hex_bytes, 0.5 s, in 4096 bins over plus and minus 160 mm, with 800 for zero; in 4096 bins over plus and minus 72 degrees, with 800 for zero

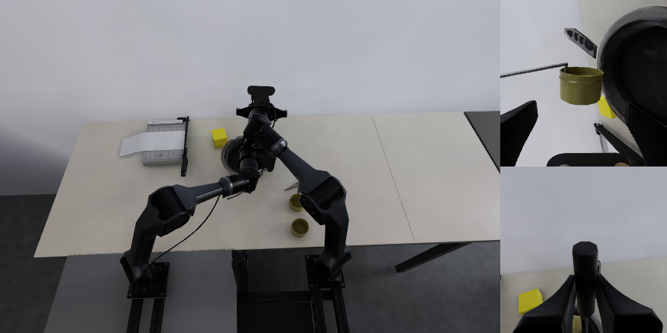R 41 700 685, 4 48 87, 100 0 -5, 22. L -5 826 608, 1 46 89, -19 87 -45, 94. Camera 1031, 0 85 53, 100 0 0

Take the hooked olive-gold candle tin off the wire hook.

8047FF7FF8037FF805FFF83E7FA84782E7DA82D0B3
